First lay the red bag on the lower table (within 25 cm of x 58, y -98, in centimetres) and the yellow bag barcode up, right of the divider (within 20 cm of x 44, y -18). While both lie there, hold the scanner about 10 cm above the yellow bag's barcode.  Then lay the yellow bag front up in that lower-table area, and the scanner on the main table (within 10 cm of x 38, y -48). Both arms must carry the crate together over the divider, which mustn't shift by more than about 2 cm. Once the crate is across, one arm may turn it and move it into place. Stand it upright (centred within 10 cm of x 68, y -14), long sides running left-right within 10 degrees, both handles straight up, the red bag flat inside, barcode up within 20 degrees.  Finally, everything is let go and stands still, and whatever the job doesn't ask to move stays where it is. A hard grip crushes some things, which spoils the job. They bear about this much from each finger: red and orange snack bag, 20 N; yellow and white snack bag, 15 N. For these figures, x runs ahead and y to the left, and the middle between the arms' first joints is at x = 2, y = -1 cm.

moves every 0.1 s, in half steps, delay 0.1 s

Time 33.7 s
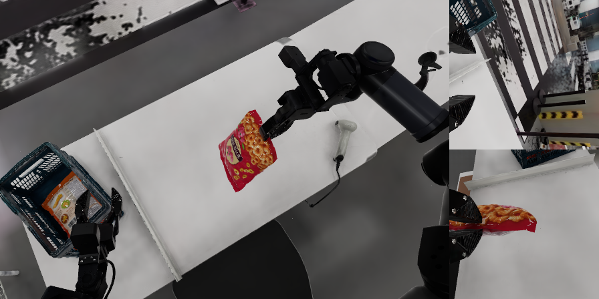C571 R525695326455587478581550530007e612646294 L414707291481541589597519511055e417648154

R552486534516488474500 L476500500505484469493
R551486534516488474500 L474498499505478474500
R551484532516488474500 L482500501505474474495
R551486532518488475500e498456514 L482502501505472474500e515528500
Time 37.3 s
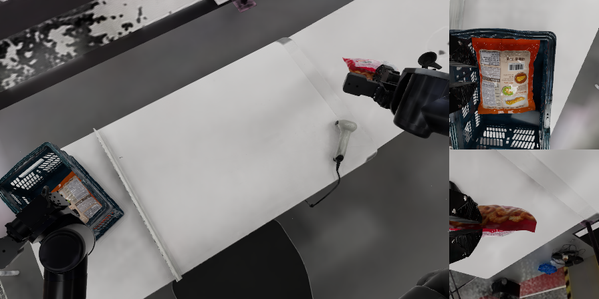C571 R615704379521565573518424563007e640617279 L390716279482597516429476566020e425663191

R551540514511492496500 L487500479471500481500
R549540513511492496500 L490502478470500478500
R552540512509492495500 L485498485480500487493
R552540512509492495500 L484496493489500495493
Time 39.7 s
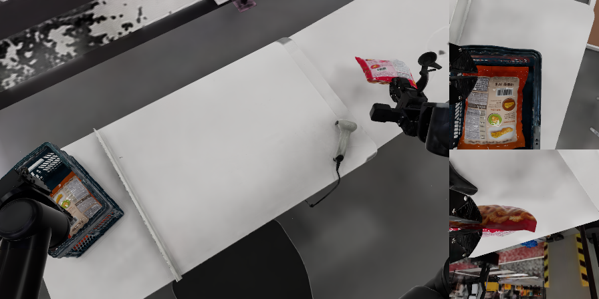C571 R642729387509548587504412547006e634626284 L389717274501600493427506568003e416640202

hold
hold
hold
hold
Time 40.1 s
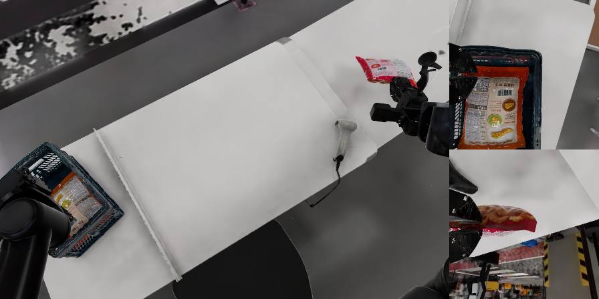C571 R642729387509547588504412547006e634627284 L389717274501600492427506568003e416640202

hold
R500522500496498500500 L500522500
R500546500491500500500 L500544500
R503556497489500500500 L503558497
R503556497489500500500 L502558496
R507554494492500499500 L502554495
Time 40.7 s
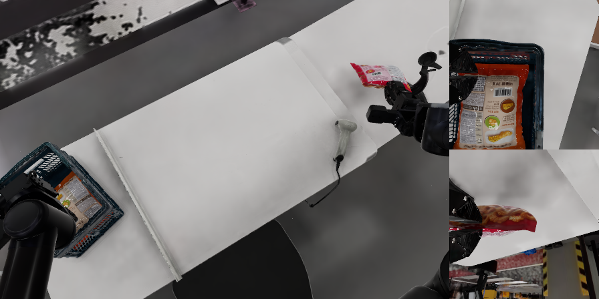C571 R641738388508552585505415552006e630631287 L389725275500600493427505569003e417643203

R503554493 L503550493498502499500
R503552484503500499500 L509532480498504499500
R504550477510500498500 L515516467500506500500e494522460
R504554471503500499500 L518506460500506500500e489520447
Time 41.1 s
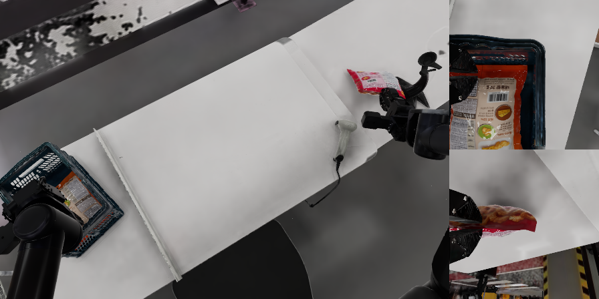C571 R641747386508551585505414551006e624640289 L389733272499600493429505570003e418646202

R502556470494500499500 L528508458500506496500
R503552475485500500500 L525506459499508497500
R499554478476500500500 L521504457498508499500
R502540486479500502507 L523504458498508499500
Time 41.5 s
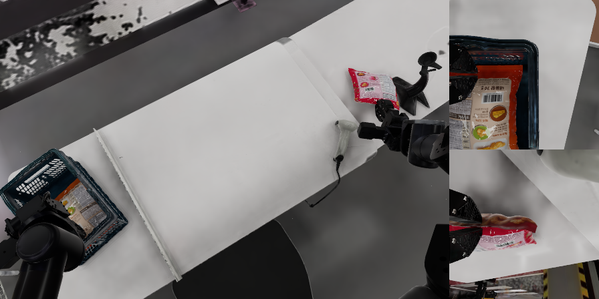C571 R641759381508557582504418557006e620648288 L392733264499600493432505573003e416648191

R500528491484500502507 L523504458498506499500
R502516495492500499516 L523504458501506498500
R502506501498500499513 L521504457501508498500
R501502492500502500515 L522504455498508499500
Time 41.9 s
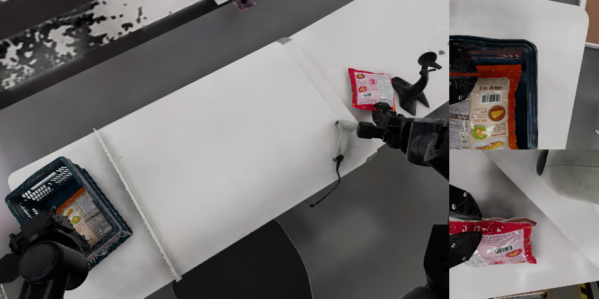C571 R641763379508564576505423564015e618649288 L396733257499600493435505576003e414647183

R501498483500502500510 L523504458498506499500
R498484466500500500506e539458496 L516504474
R497472457e551442490 L507504490
R494478473
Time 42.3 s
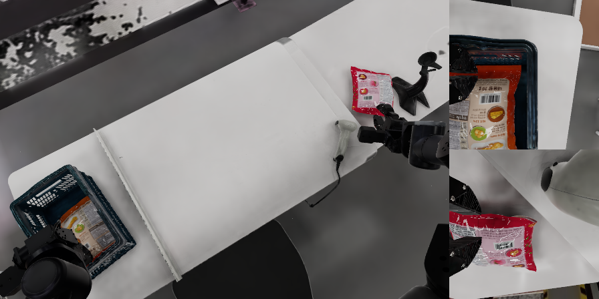C571 R642763375508564576503423564029e622646288 L399734249499600493438505578003e413646176

R488478488
R493468492
R499466493
R496474494
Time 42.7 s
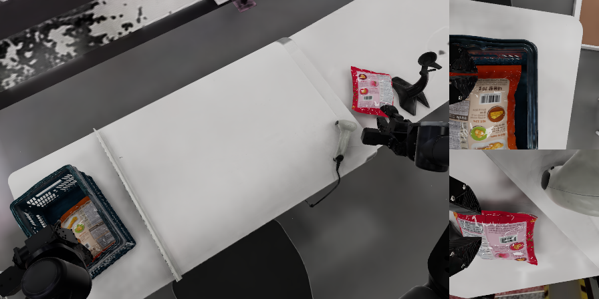C571 R641756371508564576504423564030e629637286 L399734249499600493438505578003e413646176

R496480494
R498484495
R498486495
R497486497
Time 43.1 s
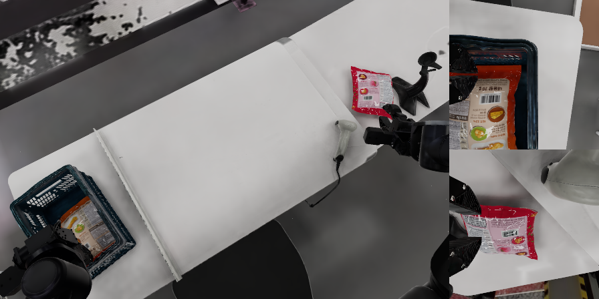C571 R641752370508564577505423564030e632632285 L399734249499600493438505578003e413646176

R497486497
R496486498
R496492498
R497498501
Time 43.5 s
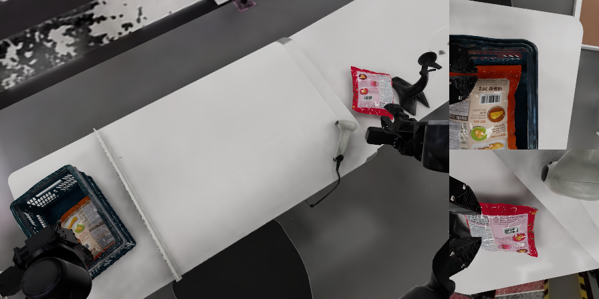C571 R641750369508564576505423564030e633630284 L399734249499600492438505578003e413646176

hold
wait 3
L506522501494500495500
L513544501487500490500
L513554501485498489500
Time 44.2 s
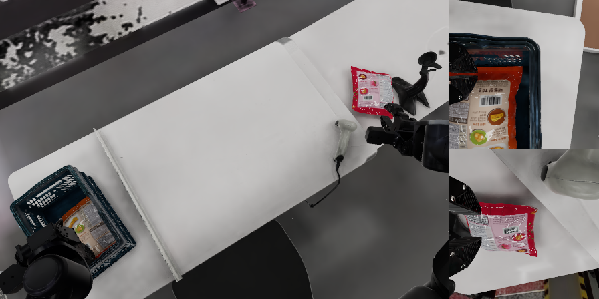C571 R641749369508564576505423564030e634630283 L401737249502599489439510578003e414648179

L508552501485498489500
L504546502488498492500
L498542504493498497500
L495536502
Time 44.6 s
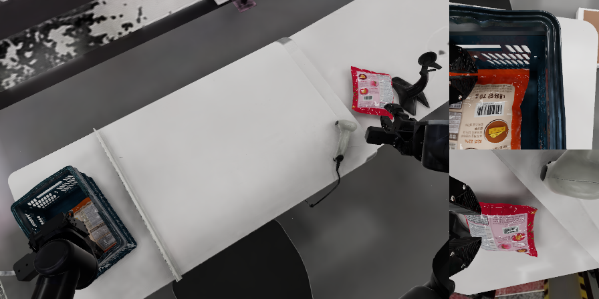C571 R641749369508564576505423564030e634630283 L404748249510597480439522576003e417652187

L492532503503498503500
L486518507514498513505
L485504515524500520505
L486496518524502520511e502514451
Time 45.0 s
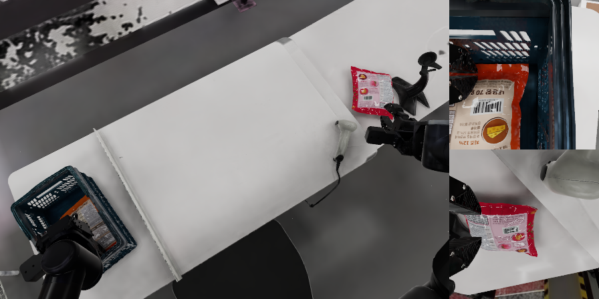C571 R641749369508564576505423564030e634630283 L402753251505599486438514577003e419655187

L490496517519502515510e506518463
L492500518510500507522
L486498516504498502518
L480498520504498502529
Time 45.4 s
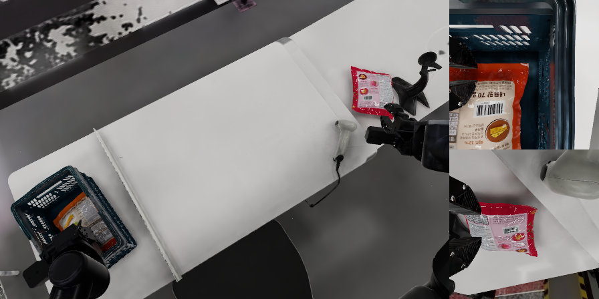C571 R641749369508564576505423564030e634630283 L400753253497600495438502578020e419657181

L481498518503500503521
L482498516501500503514
L485500515501500503522
L483500514501500503519
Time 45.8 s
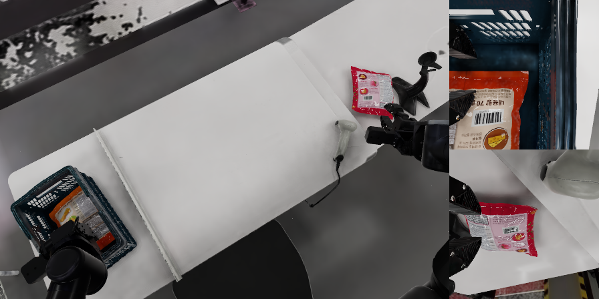C571 R641749369508564576505423564030e634630283 L398754256497600496438501578045e420658184

L485502515502500501513
L485498513504500502505
L488496508
L491496505e504506500
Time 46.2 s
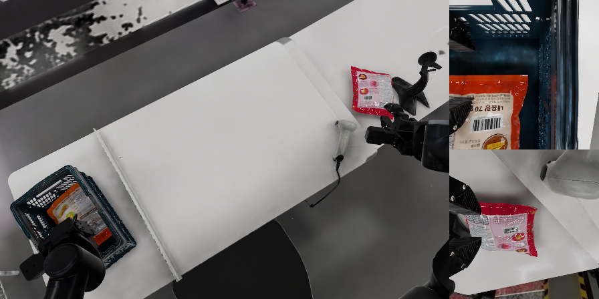C571 R641749369508564576505423564030e634630283 L397755257497600496438501578061e420658185

L492496503e504506500
L497498503
L497498503
L497498503
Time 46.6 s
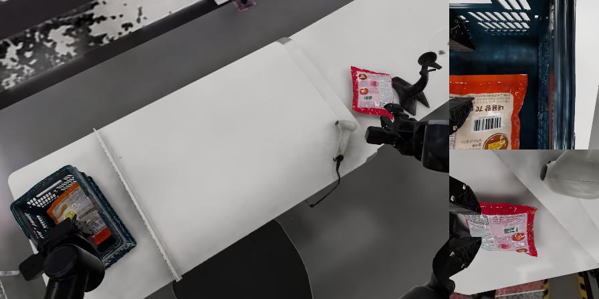C571 R641749369508564576505423564030e634630283 L397755258497600497438501578061e420658185

L497498503
L497498503
hold
hold
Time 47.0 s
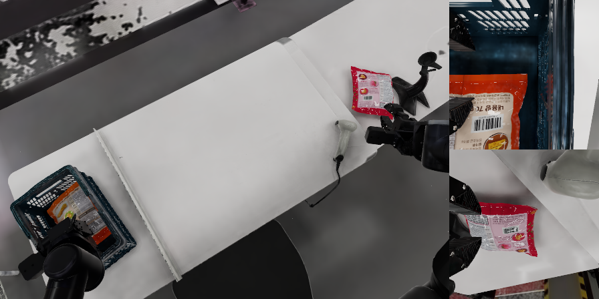C571 R641749369508564576505423564030e634630283 L396754258496600497438500578061e420658185

hold
hold
L496490505507498514500
L491480511516498529500
L494488517519500526510
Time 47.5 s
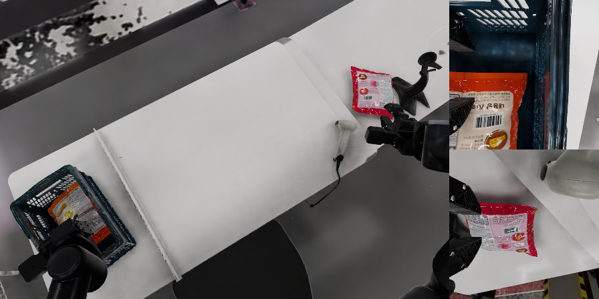C571 R641749369508564576505423564030e634630283 L394753259488599501437492577061e421659184

L494502517517500521510
L483514519517500516528
L483520523517502512523
L483526519519500515520
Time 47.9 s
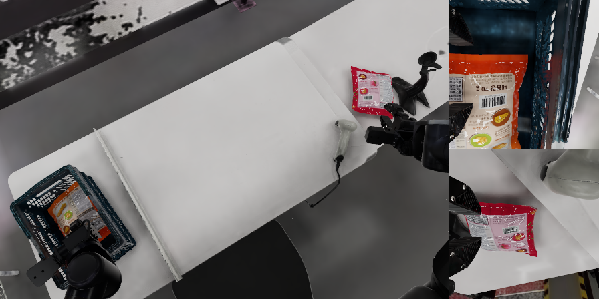C571 R641749369508564576505423564030e634630283 L391753264473595515440471575080e422662180

L484530517524498520510
L490532513519500515500
L487526514513500510500
L485504513508500506500
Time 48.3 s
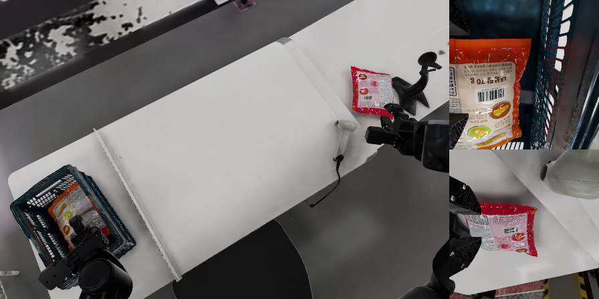C571 R641749369508564576505423564030e634630283 L388758268462588528444454569095e426666177

L490490508e506506501
L490476507503500503500e502502495
L494466508
L498458510507500503500
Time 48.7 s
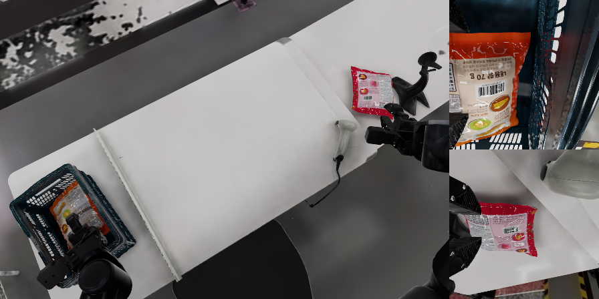C571 R641749369508564576505423564030e634630283 L385756270459586531446450567095e427668177

L492452512512502503500
L494448513513504501495
L495448511513506501495
L497448512513506501489
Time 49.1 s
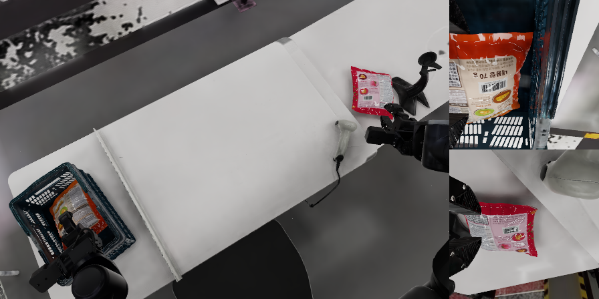C571 R641749369508564576505423564030e634630283 L384747272458583538447444564093e425665172

L499452508513506501491
L500452509514508502486
L499454506514506502490
L498472504508504501493e502498477
